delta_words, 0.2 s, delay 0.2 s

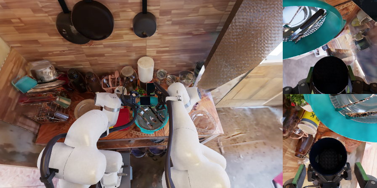R 48 934 473, -76 62 19, 4 34 -94, 90. L -17 956 482, 81 54 22, -3 -34 94, 62. Camera 1210, -2 87 49, 100 2 0

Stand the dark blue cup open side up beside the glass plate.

R left 23 down 14 away 9 tipleft 1 open 1 L right 0 tipaway 0 close 40
